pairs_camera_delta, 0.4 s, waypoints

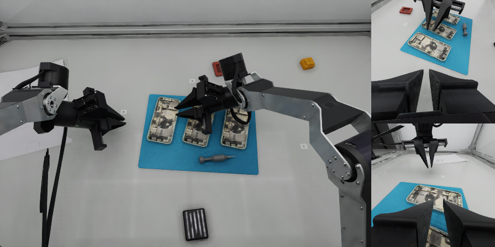R -17 -35 667, -87 21 45, -3 -93 38, 21. L -173 -5 639, 61 10 79, 32 87 -37, 14. Camera 636, 0 -41 -91

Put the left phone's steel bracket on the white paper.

R: position x=+0 y=+0 z=+0 grip=-1 | L: position x=+106 y=+24 z=+4 rotation rx=+0.3 ry=+6.6 rz=+14.1 grip=+1
